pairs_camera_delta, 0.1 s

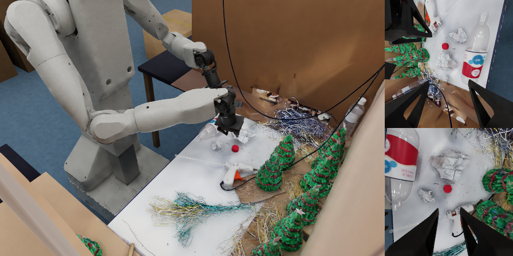R 165 24 1133, 24 59 77, 87 21 -44, 43. L 133 -110 1215, 39 88 28, -64 4 76, 81. Base. Camera 930, 0 -72 -70

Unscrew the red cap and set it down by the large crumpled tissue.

done
